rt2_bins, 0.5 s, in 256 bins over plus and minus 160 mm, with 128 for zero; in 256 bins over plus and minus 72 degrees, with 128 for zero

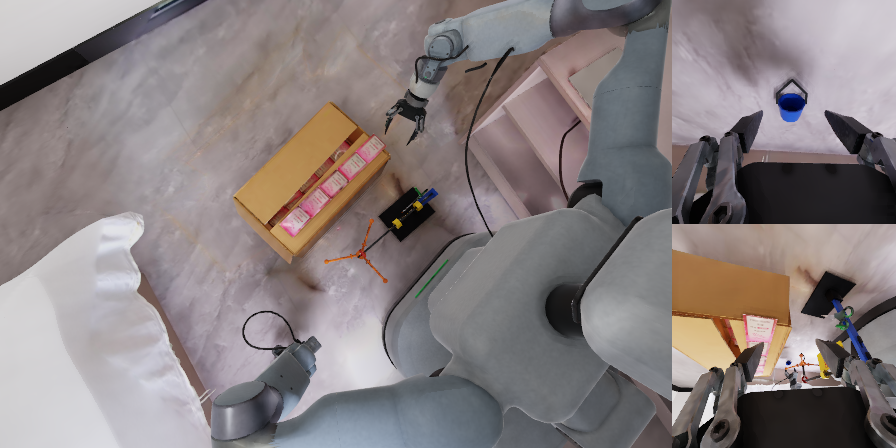R 413 -252 285, -14 55 -82, -97 -24 0, 75. L 207 539 78, 3 37 -93, -99 13 2, 83. Camera 289 177 1285, 9 -10 -99, -75 -66 0

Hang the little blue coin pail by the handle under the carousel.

0 128 128 128 128 128 128 63 128 133 112 133 127 125 58
